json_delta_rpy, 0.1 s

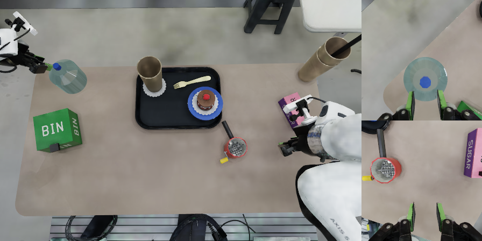R 415 -345 187, 11 4 -99, 39 -92 0, 40. L 700 459 182, 26 -22 -94, -66 -75 0, 40. Camera 314 -17 875, 25 1 -97, -1 -100 -1

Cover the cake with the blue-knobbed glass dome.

{"right": {"grip": 0.45}, "left": {"position": {"x": -0.3, "y": -0.7, "z": 0.0}}}
